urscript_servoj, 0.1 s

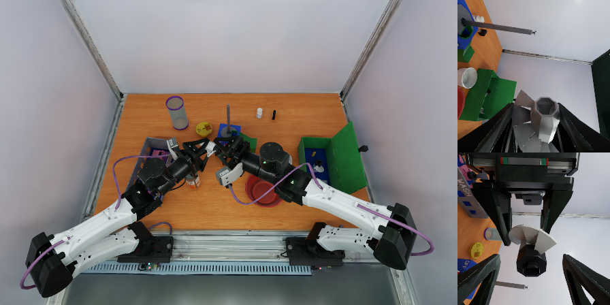R joints 54 66 49 9 -4 -90, 227 27 327, 52 84 -14, 9 10 99, 68. L joints -45 48 30 18 -1 -97, 245 71 311, 73 -69 0, 9 9 99, 45. Camera -160 -12 966, 51 2 -86, 1 -100 -1
servoj([0.9470, 1.1451, 0.8539, 0.1547, -0.0726, -1.5678]) # right
rq_move(67) # right
servoj([-0.7789, 0.8342, 0.5230, 0.3169, -0.0186, -1.6959]) # left
rq_move(130) # left

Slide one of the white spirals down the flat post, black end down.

servoj([0.9465, 1.1468, 0.8509, 0.1592, -0.0824, -1.5692]) # right
rq_move(64) # right
rq_move(147) # left
